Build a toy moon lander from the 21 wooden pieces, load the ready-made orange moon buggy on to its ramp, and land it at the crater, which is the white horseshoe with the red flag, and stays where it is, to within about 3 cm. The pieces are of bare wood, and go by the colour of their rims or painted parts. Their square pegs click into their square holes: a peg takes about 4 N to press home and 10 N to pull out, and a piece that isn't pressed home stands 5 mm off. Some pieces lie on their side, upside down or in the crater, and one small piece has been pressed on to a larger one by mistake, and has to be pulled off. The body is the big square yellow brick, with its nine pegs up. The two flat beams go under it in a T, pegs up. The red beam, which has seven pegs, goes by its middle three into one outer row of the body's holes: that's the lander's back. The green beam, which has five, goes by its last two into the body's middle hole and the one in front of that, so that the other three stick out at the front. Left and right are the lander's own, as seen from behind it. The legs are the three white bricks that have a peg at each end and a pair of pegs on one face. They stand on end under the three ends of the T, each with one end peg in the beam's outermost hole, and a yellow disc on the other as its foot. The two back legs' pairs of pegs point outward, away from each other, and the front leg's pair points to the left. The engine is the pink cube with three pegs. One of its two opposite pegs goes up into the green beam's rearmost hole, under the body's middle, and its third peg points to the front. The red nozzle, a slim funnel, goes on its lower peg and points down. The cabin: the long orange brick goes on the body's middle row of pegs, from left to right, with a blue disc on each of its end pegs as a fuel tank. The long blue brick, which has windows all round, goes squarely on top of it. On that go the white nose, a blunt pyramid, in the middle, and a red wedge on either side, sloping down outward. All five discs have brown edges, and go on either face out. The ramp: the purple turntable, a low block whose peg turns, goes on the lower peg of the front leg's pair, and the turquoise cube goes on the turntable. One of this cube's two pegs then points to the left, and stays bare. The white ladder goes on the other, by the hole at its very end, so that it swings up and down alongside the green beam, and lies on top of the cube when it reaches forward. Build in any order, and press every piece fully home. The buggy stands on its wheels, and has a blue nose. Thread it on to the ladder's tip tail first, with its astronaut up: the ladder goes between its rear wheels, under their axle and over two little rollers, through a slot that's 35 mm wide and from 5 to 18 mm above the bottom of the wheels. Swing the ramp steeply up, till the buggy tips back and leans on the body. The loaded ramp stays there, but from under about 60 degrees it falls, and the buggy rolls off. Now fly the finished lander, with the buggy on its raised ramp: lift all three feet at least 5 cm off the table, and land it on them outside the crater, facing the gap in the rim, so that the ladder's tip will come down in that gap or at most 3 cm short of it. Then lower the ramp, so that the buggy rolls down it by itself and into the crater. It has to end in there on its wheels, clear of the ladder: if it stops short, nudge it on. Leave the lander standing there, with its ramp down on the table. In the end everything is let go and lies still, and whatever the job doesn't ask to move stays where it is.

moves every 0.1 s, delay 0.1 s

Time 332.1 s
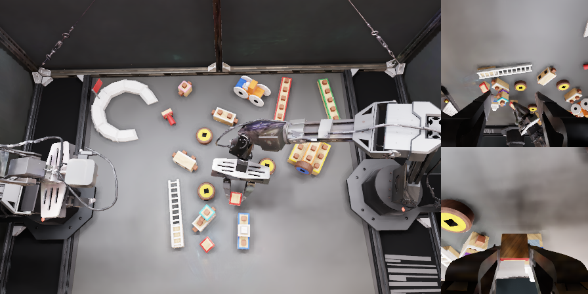C571 R509720281487587453401493515030 L429674285539592502496499600051

R499456456500494507490
R502462457499495506490
R502470465499496505490
R503481466499496502490
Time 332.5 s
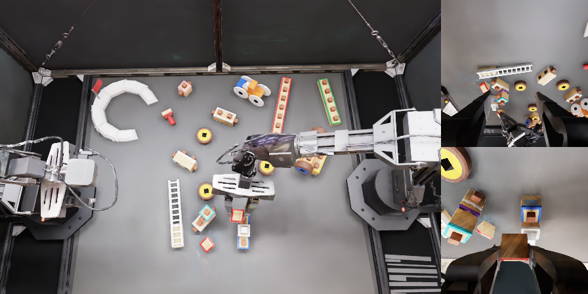C571 R510710269486587453401490510030 L429674285539592502496499600051

R506490465498496500490
R507493465498495499490
R505495470498496499490
R503498477499497500490
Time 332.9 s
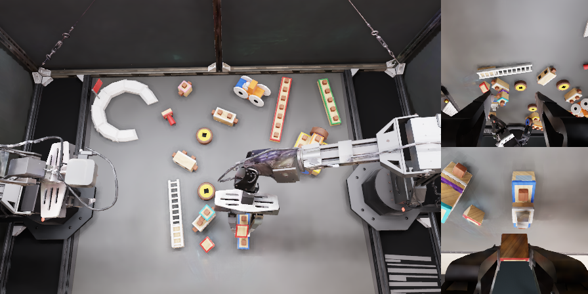C571 R513709259491587452400493506030 L429674285539592502496499600051

R501500482499498501490
R500501485
R500501486498498501490
R499499488
